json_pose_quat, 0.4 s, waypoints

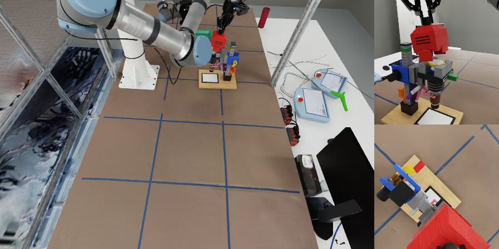R 551 11 384, -18 -5 -98, -66 -73 16, 23. L 377 229 265, 46 -82 -34, -87 -48 -1, 37. Camera 410 -1103 1005, -3 57 -82, 100 6 1
{"right": {"position": [0.551, 0.011, 0.384], "rotation": [0.057, 0.927, -0.363, -0.075], "gripper": 0.023}, "left": {"position": [0.377, 0.229, 0.265], "rotation": [0.288, 0.705, -0.418, 0.495], "gripper": 0.037}}

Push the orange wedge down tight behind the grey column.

{"right": {"position": [0.551, 0.009, 0.382], "rotation": [0.059, 0.927, -0.364, -0.074], "gripper": 0.000}, "left": {"position": [0.376, 0.229, 0.266], "rotation": [0.289, 0.705, -0.418, 0.495], "gripper": 0.038}}
